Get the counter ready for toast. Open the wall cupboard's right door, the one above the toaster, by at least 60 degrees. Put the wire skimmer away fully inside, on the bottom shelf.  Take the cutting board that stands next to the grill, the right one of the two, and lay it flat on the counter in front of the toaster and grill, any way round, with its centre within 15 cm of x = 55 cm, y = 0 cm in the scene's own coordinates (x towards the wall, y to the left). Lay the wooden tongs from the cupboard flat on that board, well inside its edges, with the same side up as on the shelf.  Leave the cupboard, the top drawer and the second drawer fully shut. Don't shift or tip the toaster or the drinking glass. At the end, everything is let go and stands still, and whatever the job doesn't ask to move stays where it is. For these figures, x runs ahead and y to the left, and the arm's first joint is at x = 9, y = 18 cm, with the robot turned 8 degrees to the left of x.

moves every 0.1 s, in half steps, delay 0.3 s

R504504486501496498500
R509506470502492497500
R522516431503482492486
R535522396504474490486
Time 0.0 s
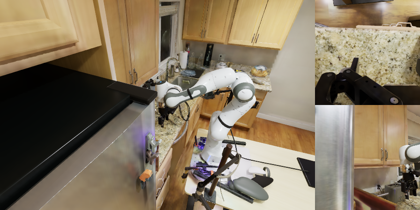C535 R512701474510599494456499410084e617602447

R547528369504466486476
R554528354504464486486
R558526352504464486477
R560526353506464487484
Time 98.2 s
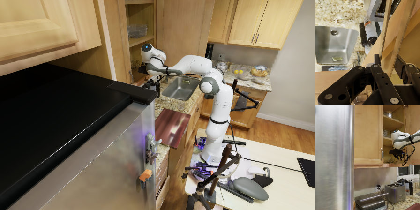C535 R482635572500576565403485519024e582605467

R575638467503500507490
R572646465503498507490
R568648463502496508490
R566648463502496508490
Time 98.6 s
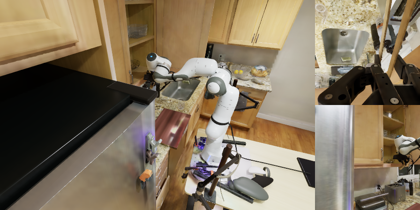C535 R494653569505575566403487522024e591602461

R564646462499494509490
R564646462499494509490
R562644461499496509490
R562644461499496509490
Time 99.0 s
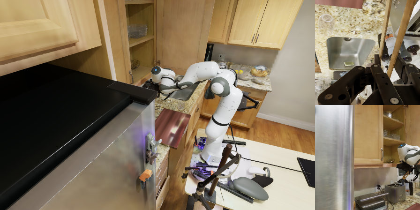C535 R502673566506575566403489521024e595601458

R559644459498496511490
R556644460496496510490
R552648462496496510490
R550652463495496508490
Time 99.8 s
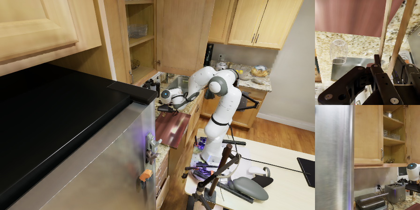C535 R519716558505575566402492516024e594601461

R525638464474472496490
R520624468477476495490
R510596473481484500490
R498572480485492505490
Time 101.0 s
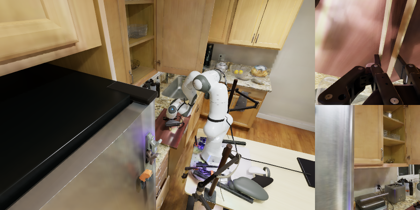C535 R527757553499582558400504493024e579610483

R500520481491504506490
R500516481491504506490
R501512479491504506490
R501510479493504507490
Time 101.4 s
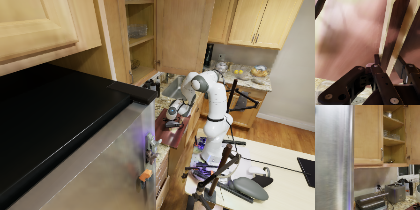C535 R527760554499582557400503493024e577612485

R501510479493504507490
R500508481493504507490
R502506485493502503490
R504502490
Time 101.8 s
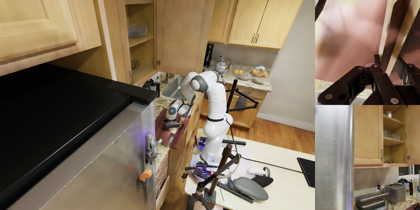C535 R527761553499582557400502494024e577612485

R506500494
R506500494
R506500494
R506500494
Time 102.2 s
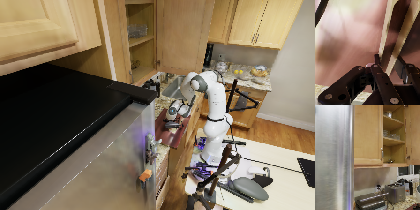C535 R526762552497583555400500495024e576612486

R505500496
R505500496
R507498497
R506498499
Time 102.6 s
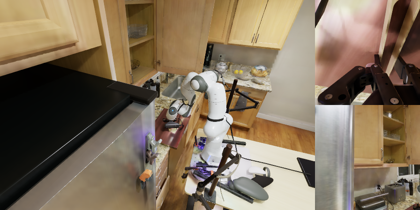C535 R526762552497584555400500495024e576612486

R504498500
R502498501
hold
hold
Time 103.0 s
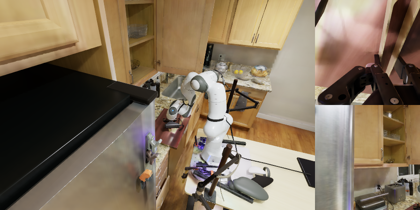C535 R527762551497584554400500495024e577612485

hold
hold
hold
hold
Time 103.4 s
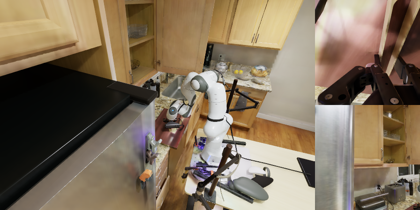C535 R527762551498584554400500495024e577612485

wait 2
R501498503502500501521
R501498503502500501521
R501498503502500501521
R498498503502500501514
R496498502502500501505
R496498502
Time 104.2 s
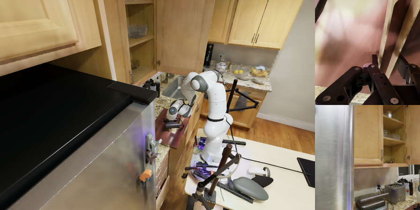C535 R527762551498584554400501495035e577612485

R496498502
R496498502
R496498502
R496498502
R496498502
R496498502
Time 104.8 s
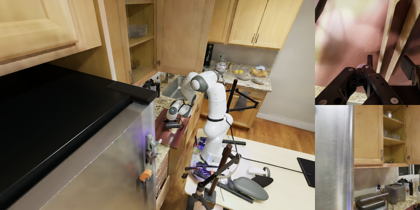C535 R527762551498584554400501495045e577612485

R499486502
R501476498
R509444494
R519416488
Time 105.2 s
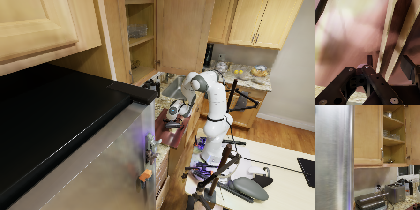C535 R527762551498584554400500495045e577612485

R536386480498498496500
R550364473499496494500
R565348465499492494500
R574342462499492494500
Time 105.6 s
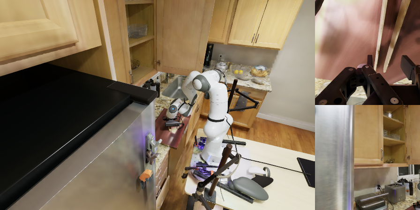C535 R527755552498583556400500496045e581609480

R579340458499490494495
R580340456500490493495
R583342455501490491495
R579346453499490490500
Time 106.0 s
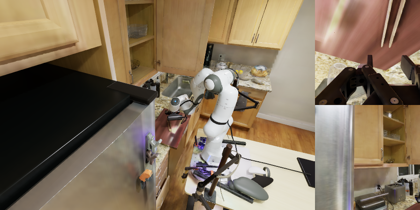C535 R533734551499583556400503495044e595602464

R573348449498490492500
R568352448497488493500
R565356449497488493500
R564358451496486495500
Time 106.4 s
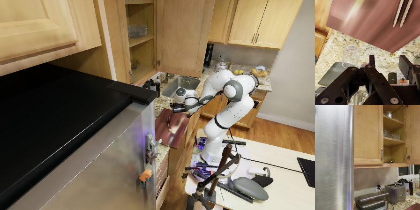C535 R544711549502582558401507493039e616603441

R563362457496484495494
R561362463495484497494
R562364473497480498494
R564368481496476500500
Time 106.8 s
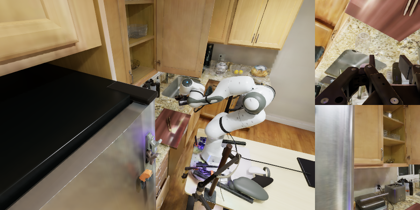C535 R554688544504580559401512490038e636612426

R565374491496472502500e580572486
R568378498498470503500
R570384506498464506494
R572386513499460509494
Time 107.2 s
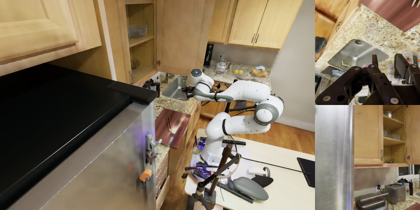C535 R565667542502579562402514485031e649624418

R577392520501456510491
R580394527501452513500
R585400534503448514492
R585402542504444517500
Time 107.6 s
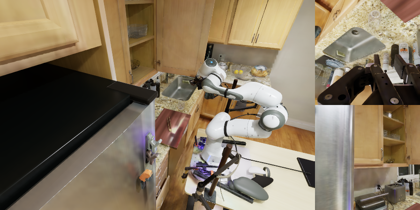C535 R578648544492577564404512473025e659634416

R588406548504440519493
R589406554506438520500
R589404558508436521492
R589402561508436521500
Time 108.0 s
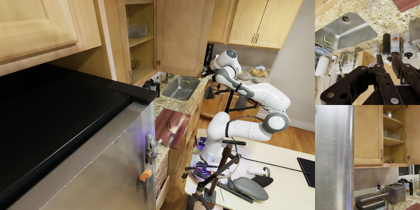C535 R594633550474573564411507455017e668644420

R588398563511436521492
R590396564511436521500
R572396566512436522493e512482642
R556396569514438523500e498470650
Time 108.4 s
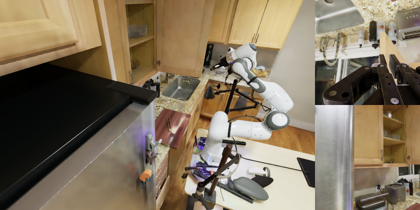C535 R611621558451566557425501434009e677652432

R513404572514440523495
R478410576515442521500
R428422580515444521500
R395430580516446524500
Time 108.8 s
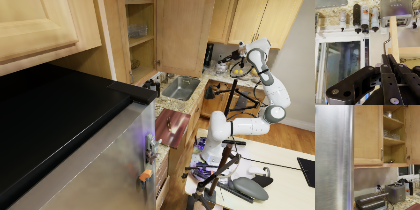C535 R625610567430556544445497416001e681655451

R386440572515452521500
R393446560514458519500
R421452542513470513500
R447456528512478510500
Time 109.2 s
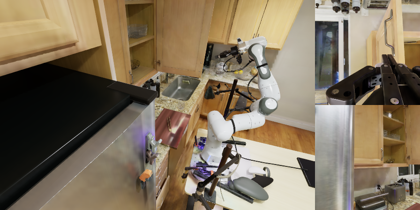C535 R617603578414543526469496405001e679655471

R473460513511488505500
R488466504509494501500
R494470498507496500500
R492472497508496498500
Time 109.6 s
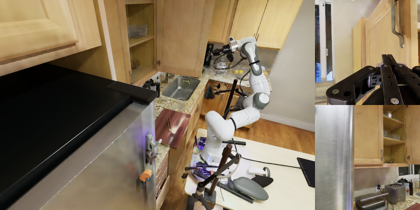C535 R605600585408535514484496401001e674656485

R490474496508496498500
R488474497507496497500
R489480498505498496500
R492488502
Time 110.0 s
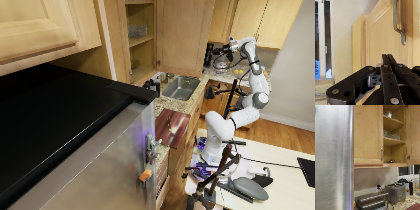C535 R605599586407534514484497401001e673655486

R496494502
R499500502
R503504499
R506506499
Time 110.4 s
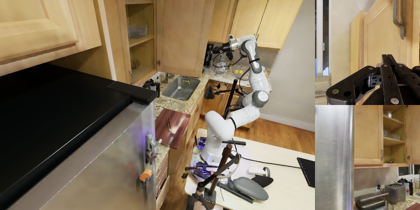C535 R604596585407534513486500401001e672652486

R504506498
R502504497
R499502494
R498500496
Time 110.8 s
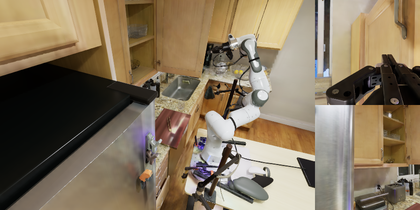C535 R604596586408536514485500401001e672651486

R496500495
R496500495
R496500495
R498500496
hold
R491498499
R483496501
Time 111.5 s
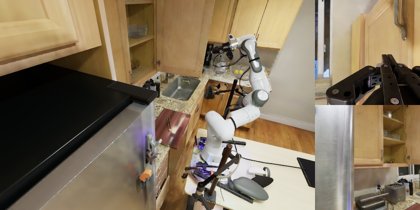C535 R604597586408536513485500401001e672651486

R462496504
R444494510501500503500
R434492503
R430492498
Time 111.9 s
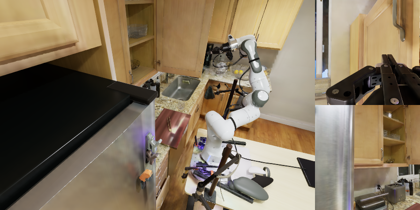C535 R603597585407536513486500401001e672652486

R441492477
R453492458498506503500
R462490436498508503500
R469492421499510502500
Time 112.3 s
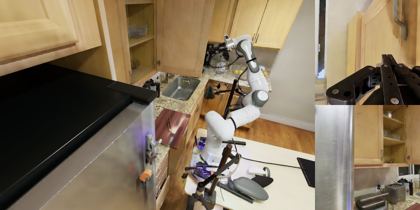C535 R594597584407536512488501401001e672652485

R468494409498510499500
R458492398497510498500
R445492392497510498500e526500414
R433492389496510500500e521496414
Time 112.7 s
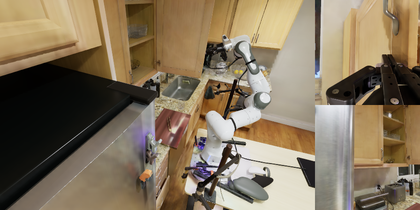C535 R589596576407535513487501401000e675653481

R424494388497512498500
R417494388497514498500
R408494390497514498500
R404492394497514498500
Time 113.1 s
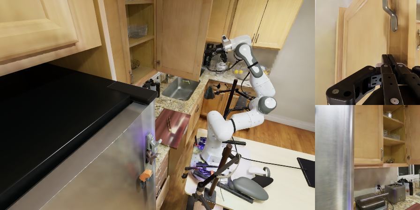C535 R581594559408537515485501401000e678653471

R398492403497514498500
R394492409497514498500
R386490421497514498500
R382490428497514498500
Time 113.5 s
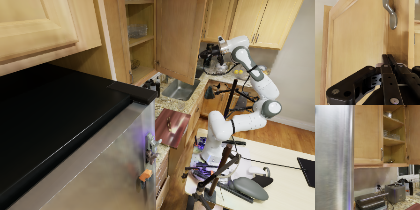C535 R567593541410540518481501402000e679651461

R374490437497516498500
R370492444497516498500
R366492453498516499500
R362492460497516501500
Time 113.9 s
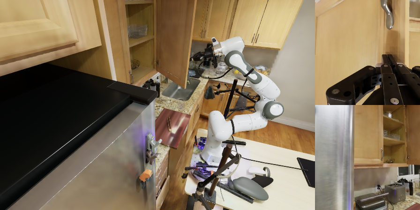C535 R549592525411541521477501403000e677646456

R359490468497518501500
R355488475497518501500
R354486484499518502500
R354486491499516502500
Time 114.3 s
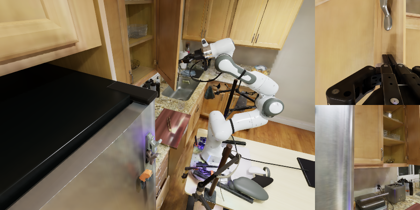C535 R532593516413542524473501404000e672638454

R358484500499516502500
R363480508499514502500
R369474517501514503500
R372470523501514503500
